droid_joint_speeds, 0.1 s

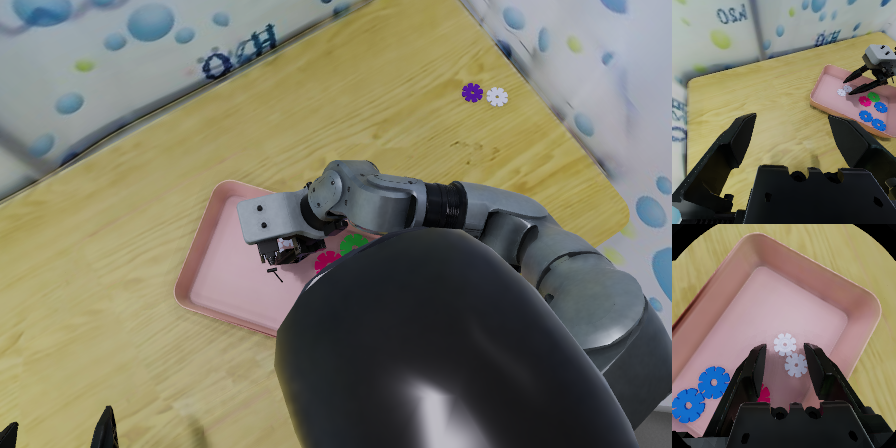R joints -53 -19 43 -5 4 62 47, 263 35 35, 11 56 -82, 97 -22 -2, 41. L joints 14 37 76 -51 -14 76 -84, 156 287 189, 78 -27 -57, -32 -95 1, 82. Camera 78 43 703, 25 -13 -96, -46 -89 0

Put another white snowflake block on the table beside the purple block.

[0.26, 0.19, -0.01, 0.06, -0.10, 0.04, -0.34, 0.51, 0.00, 0.00, 0.00, 0.00, 0.00, 0.00, 0.00, 0.00]
